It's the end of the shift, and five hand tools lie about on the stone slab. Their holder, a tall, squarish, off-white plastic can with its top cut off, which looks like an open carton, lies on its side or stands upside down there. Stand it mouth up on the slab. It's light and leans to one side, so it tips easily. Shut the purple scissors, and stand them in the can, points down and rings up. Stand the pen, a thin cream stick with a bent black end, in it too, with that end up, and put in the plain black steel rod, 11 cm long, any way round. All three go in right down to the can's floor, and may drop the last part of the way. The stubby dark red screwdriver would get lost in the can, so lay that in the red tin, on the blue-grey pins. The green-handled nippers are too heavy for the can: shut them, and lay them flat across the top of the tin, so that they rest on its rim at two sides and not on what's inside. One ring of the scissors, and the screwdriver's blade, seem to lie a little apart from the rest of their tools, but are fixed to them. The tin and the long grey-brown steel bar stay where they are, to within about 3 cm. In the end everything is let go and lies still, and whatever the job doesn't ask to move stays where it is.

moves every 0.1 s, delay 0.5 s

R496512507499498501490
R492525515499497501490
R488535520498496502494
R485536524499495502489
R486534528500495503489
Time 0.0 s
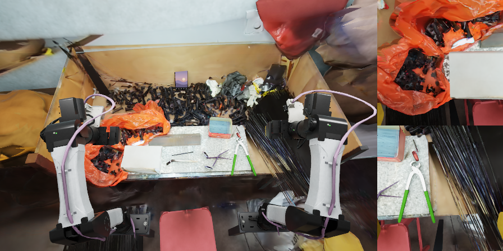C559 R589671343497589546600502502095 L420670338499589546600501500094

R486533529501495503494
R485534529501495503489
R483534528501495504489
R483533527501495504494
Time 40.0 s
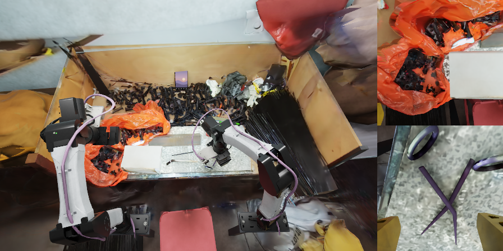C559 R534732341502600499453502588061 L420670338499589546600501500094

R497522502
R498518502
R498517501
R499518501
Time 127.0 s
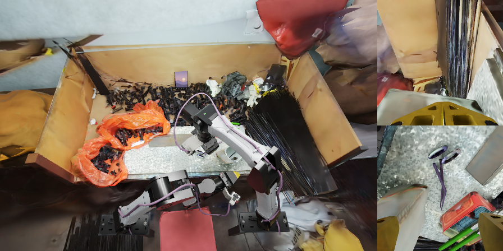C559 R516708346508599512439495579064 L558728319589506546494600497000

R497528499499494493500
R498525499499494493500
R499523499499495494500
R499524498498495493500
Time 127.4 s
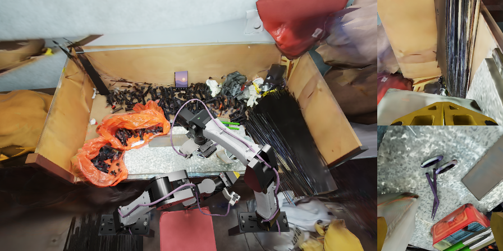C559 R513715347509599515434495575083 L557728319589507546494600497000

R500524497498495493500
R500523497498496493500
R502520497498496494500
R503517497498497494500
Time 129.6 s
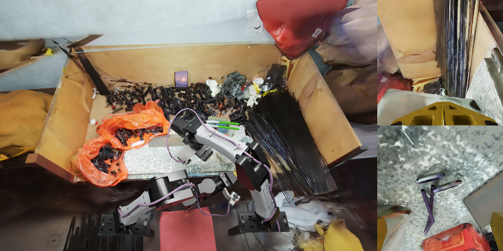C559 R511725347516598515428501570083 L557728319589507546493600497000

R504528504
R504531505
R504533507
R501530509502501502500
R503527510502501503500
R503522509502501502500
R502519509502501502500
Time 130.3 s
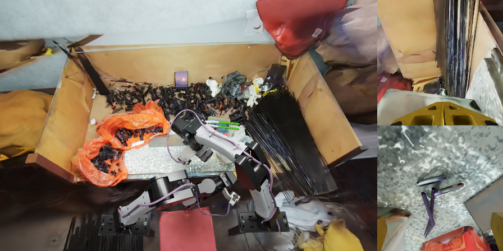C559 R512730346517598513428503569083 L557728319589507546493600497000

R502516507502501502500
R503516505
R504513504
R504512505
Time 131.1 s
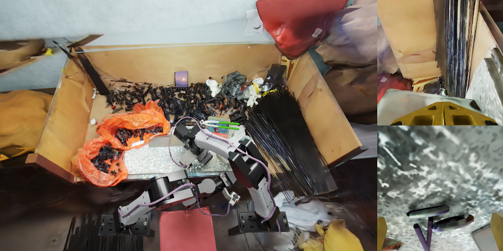C559 R513741348516598514427502568083 L557728319589507546493600497000

R504508503
R504505504
R504505503
R505505503
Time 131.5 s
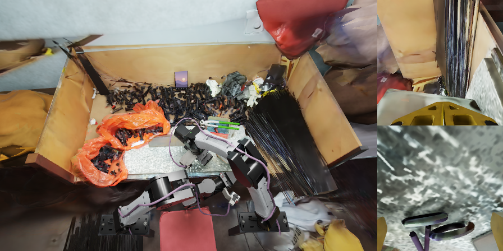C559 R513744348516598515427501568083 L557728319589507546493600497000

R505505503
R505504502
R504504501
R504504499
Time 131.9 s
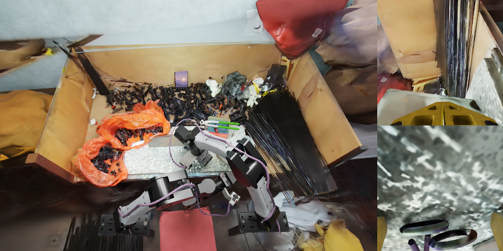C559 R513744348515598515427501568083 L557728319589507546493600497000

R504504499
R504504499
R504504499
R504504499
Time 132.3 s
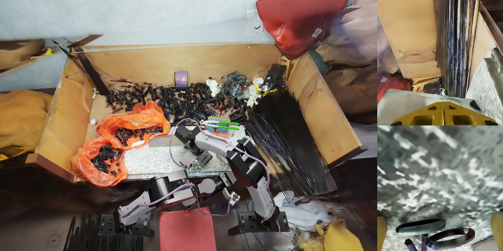C559 R513745349515598516427500569083 L557728319589507546493600497000

R504504499
R504504499
R504504499
R504504499
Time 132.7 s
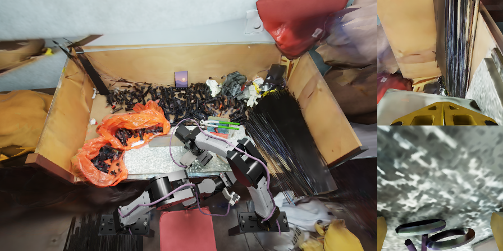C559 R513745349514598516427499569083 L557728319589507546493600497000

R504504499499501499460
R504504499499501499460
R504503499499501499460
R503503498498501499460
R503503498498501499460
R503503498498501499460
R503503498
R503503498
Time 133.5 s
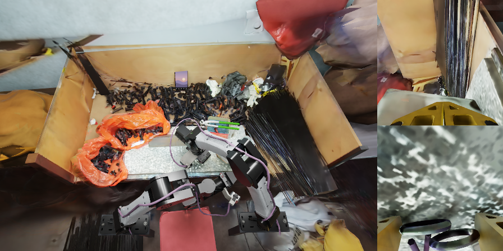C559 R513745350515598517428499569058 L557728319589507546493600497000

R503503498
R504503498
R503503498
R503503498
R503503498
R503503498
R503503498
R503503498
R503503498
R503503498
R503503498
R493482500
R483462502
R478442503499501501490
R476427502501503505490
R490422493501506509490
R502424487500508512490
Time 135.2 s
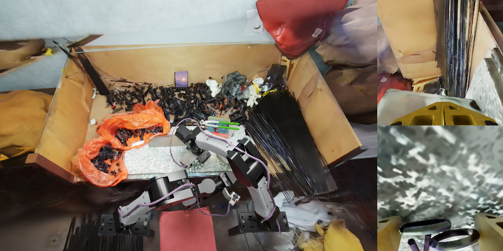C559 R514745350515598516428500569058 L557728319589507546493600497000

R514421483500511516490
R510431488502509515490
R512425493505511519490
R512424493505512521490
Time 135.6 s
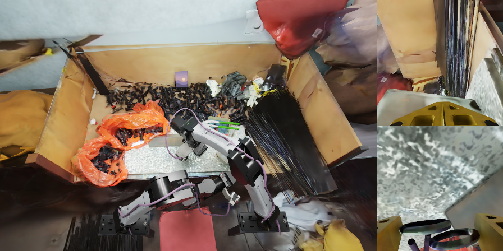C559 R507729355512598517430497571058 L557728319589507546493600497000

R515418491505514524490
R509431492505510520490
R509427492506510521490
R510425490506511522490
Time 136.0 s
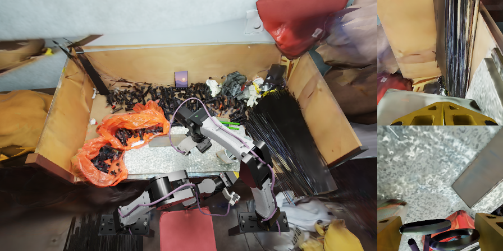C559 R513714352504599514438492578058 L557728319589507546493600497000

R513418489505513525490
R510430490506510521490
R511427488506510522490
R512429485505510522490
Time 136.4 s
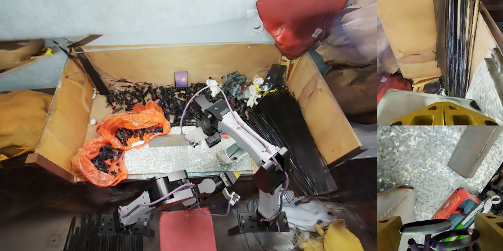C559 R519698352491598516451481585058 L557728319589507546493600497000

R515423486506512525490
R520422485507514527490
R520425482507514528490
R517433480507513528490
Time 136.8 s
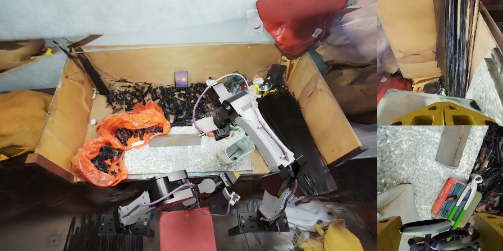C559 R525682352477595521466472590058 L557728319589507546493600497000

R515440482507513528490
R514449484508513528490
R513455486509513529490
R512462489510513529490
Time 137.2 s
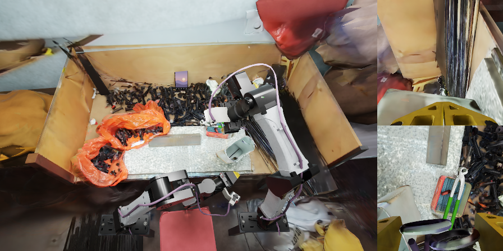C559 R533665352463589527487466593058 L557728319589507546493600497000

R511463492513512529490
R510468495515512529490
R510471496516512528490
R511473497517512528490
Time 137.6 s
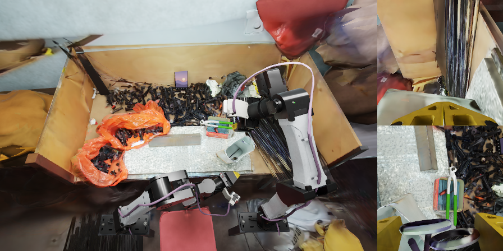C559 R542657348451580534511467594058 L557728319589507546493600497000

R511471499518512527490
R512470499518511527490
R512470499518511526490
R512470498518511525490
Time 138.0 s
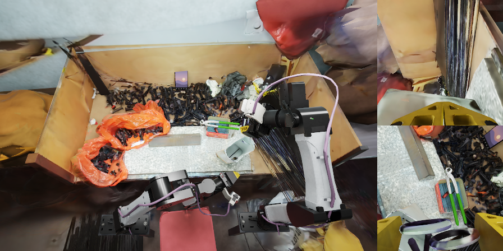C559 R550658346443568545536472589058 L557728319589507546493600497000

R512470497518511524490
R513469496519510523490
R514468496519510522490
R507466496517506516490
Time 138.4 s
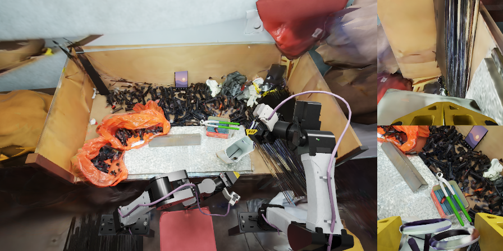C559 R558661345439553559559480578058 L557728319589507546493600497000

R498469498516501510490
R493473500515498505490
R493480499514498502490
R493481498513498501490
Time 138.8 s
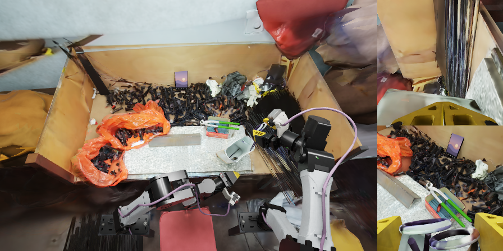C559 R566665345442536573576493564058 L557728319589507546493600497000

R493478498514498500490
R493477497514498499490
R493478497513498499490
R493478497513498499490
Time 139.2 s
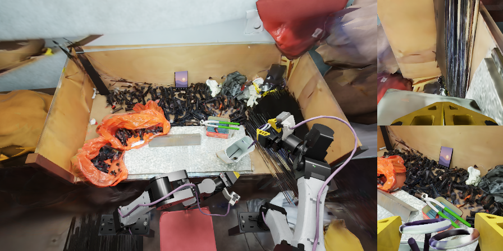C559 R568666346443528577580499560058 L557728319589507546493600497000

R493477497513498499490
R493475497513498498490
R493472496513498498490
R493471496513498497490
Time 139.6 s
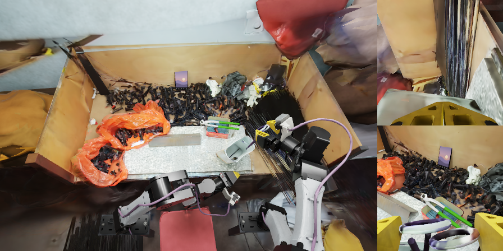C559 R569669347443526578581500559058 L557728319589507546493600497000

R492472495512497497490
R492473495511497497490
R493476496510498498490
R495480497508498498490
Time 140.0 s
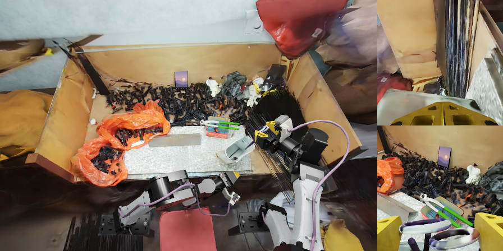C559 R569670347443525578581501559058 L557728319589507546493600497000

R497485499505499499490
R499491500503499499490
R500496500
hold
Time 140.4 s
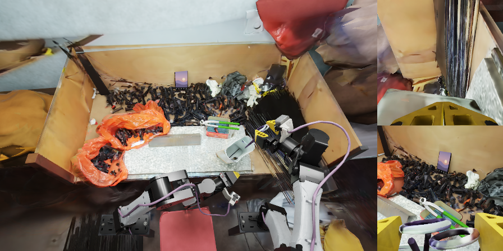C559 R568667346443522579580496559058 L557728319589507546493600497000

hold
R501502501
R501502501
R501502501
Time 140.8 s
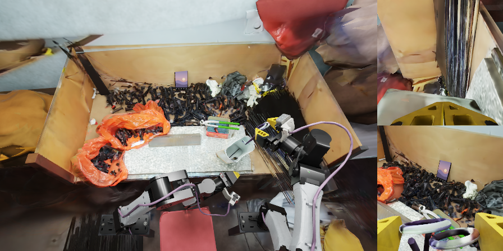C559 R567663346442518579580492560058 L557728319589507546493600497000

hold
hold
hold
R499515503 L501499505
R497529506 L502498509
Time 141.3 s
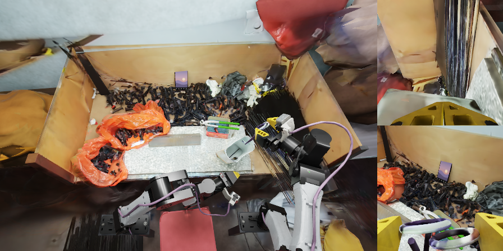C559 R567663346441518579579493560058 L557728319589507546493600497000

R494543506 L503498512
R492549505 L505497513
R494535503 L506498508
R494530503504503499490 L506500507
R494528503505503499490 L506501507
R494528503504502500490 L506501507
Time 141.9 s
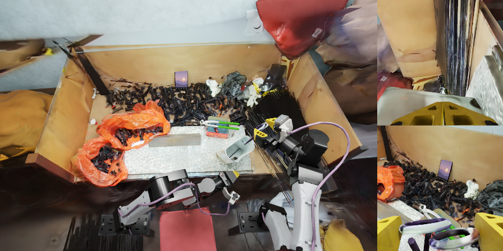C559 R566670347440519578579494562058 L557728321588507547494600497000

R496526503503503500490 L506502507
R498520504504503500490 L505503506
R497519503503502500490 L505504505
R498518503502502500490 L505504505
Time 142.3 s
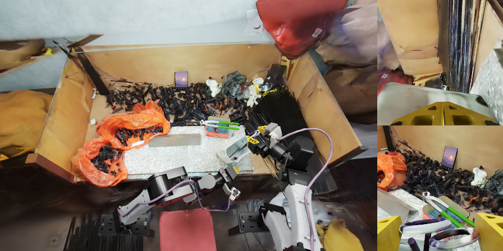C559 R562683347440520577578494562058 L558727324588506547495600497000

R498514502 L504505504
R499511501 L504506502
R499511501 L503506500
R499512501 L503506500
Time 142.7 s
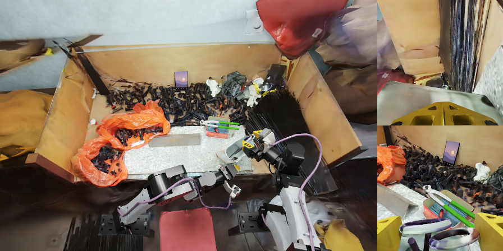C559 R561691347440520578578493562058 L559726326588505547495600498000

R498514500 L503506500
R498514500 L503506500
R498512500 L503506500
R499509500 L502506500
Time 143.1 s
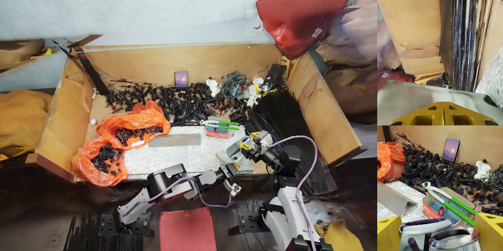C559 R560694347441519578579492561058 L559726327588505547495600497000

R500506500 L500507500
R501505499 L499507500
R500506499 L499507500
R500507499 L499506500
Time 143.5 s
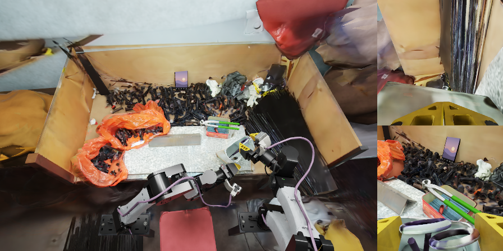C559 R559697348441519578578492561058 L560725327589505546495600497000

R500506499 L500505499
R500503500 L500503500
hold
hold
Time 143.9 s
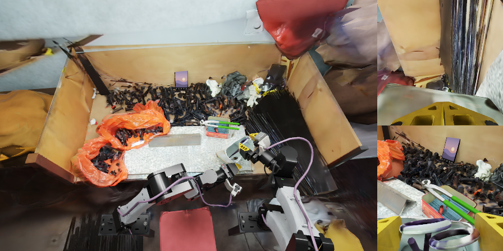C559 R559697348441518579579491561058 L560726327589506546495600497000

R500500500500500500514
R500501499500500501512
R500501499500500500511
hold
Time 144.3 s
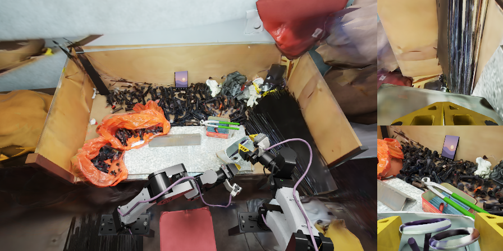C559 R559698348442519579579492560058 L560727327589507546494600497000

hold
hold
hold
hold
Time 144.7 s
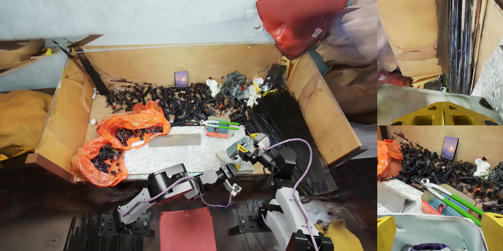C559 R559698348442518579580492560069 L560727327589507546494600497000

hold
hold
R505489492 L499500497
R511478483 L498500494
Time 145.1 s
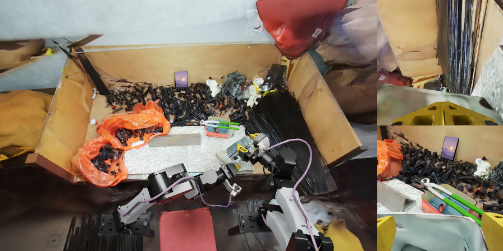C559 R559698347442518579580492560069 L560727327589507546494600497000

R513471480 L498501492
R520470481 L494502483
R520480483496497501500 L490503476
R521489485494496502500 L489502473
R516493486495494502500 L486494479
R512494488497493502500 L484485487501498497500
R509496491498493502500 L483480491501498496500
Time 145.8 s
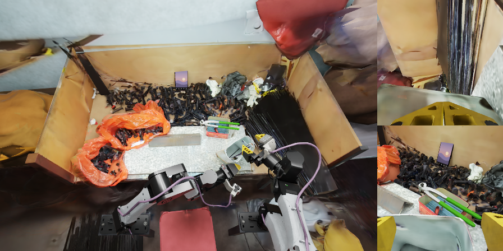C559 R564689343444514582581488557069 L560727327589507546494600497000

R507496493499494501500 L486473493501498494500
R505494494501495501500 L490468495502498493500
R505493495501496500500 L491470494502499493500
R505492495501496500500 L492474493501499494500
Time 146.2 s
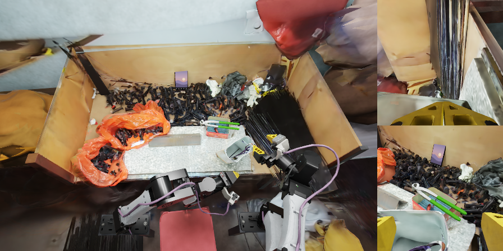C559 R573686340446518582582491556069 L556733318589512544488599496000

R506492496501496500500 L491477493501499495500
R507493496501497501500 L491477493501499495500
R504495496501497501500 L493477494501500494500
R501495497501497501500 L495477496501500494500
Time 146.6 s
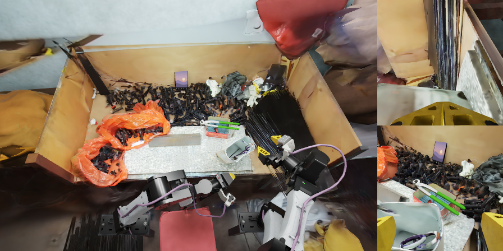C559 R576686339444518581581493558069 L553731318588512546489599496000

R498494497501497501500 L497478497501500494500
R499493498501497501500 L497479497501500495500
R499494498 L497479497501500495500
R500493499 L497480497501500495500
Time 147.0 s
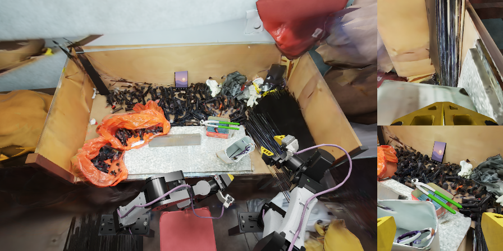C559 R579685338444519581581492558069 L551730316588512546489599496000

R499495499 L499483497501500495500
R499497499 L500490498500500497500
L499497499
hold
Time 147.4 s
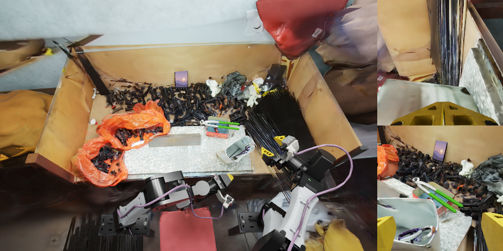C559 R579685338443519580580492560069 L550729316588511546489599496000

hold
hold
L500502501
L500502500
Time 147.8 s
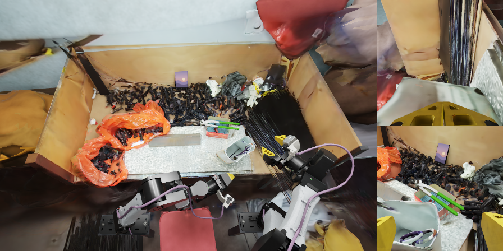C559 R579684337441518579579492561069 L550724315589507546494600498000

L500502500
L500502500
L500502500
hold
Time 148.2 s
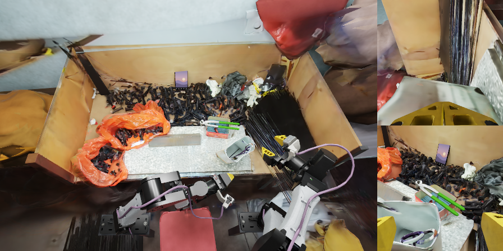C559 R578684337441518579579492561069 L550724315589507546494600497000

hold
hold
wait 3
L500500500501500500540
L500500500501500500540
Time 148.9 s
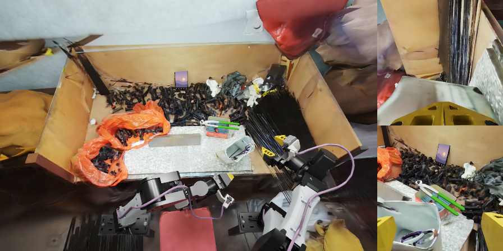C559 R579684337441518579579492561069 L550724315589508546493600497000

L500500500501500500527
hold
hold
hold
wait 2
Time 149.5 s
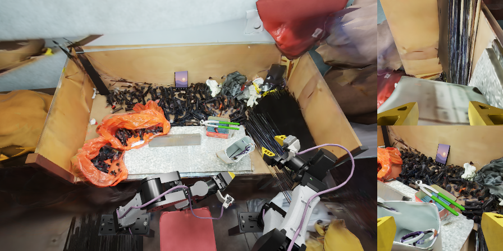C559 R579684337441518579579492561069 L550724315589508546493600497039

hold
hold
hold
hold
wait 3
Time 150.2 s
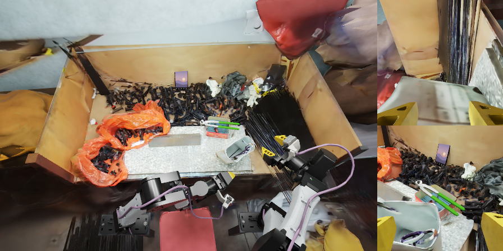C559 R579684337441518579579492561069 L550724315589508546493600497039

hold
hold
hold
hold
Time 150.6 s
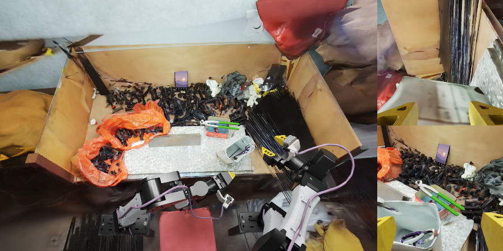C559 R579684337441518579579492561069 L550724315589507546494600498039

hold
hold
